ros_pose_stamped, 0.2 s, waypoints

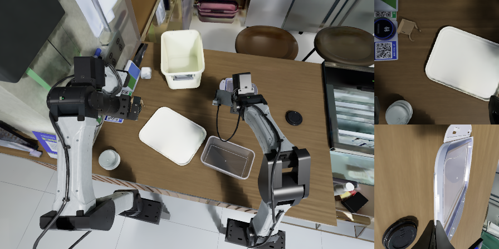R 490 -94 137, 61 0 -79, 79 2 61, 1. L 273 277 320, 49 1 -87, 1 -100 -1, 97. Camera -11 -10 873, 42 13 -90, 22 -98 -4
right_pose: {position: {x: 0.4902, y: -0.0940, z: 0.1368}, orientation: {x: 0.663, y: 0.676, z: 0.225, w: 0.230}}
right_gripper: {position: 0.0015}
left_pose: {position: {x: 0.2732, y: 0.2768, z: 0.3196}, orientation: {x: -0.968, y: -0.006, z: -0.252, w: 0.006}}
left_gripper: {position: 0.0975}

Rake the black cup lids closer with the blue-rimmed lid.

right_pose: {position: {x: 0.4376, y: -0.0935, z: 0.1449}, orientation: {x: 0.670, y: 0.670, z: 0.222, w: 0.230}}
right_gripper: {position: 0.0000}
left_pose: {position: {x: 0.2733, y: 0.2767, z: 0.3195}, orientation: {x: -0.968, y: -0.006, z: -0.252, w: 0.006}}
left_gripper: {position: 0.0976}
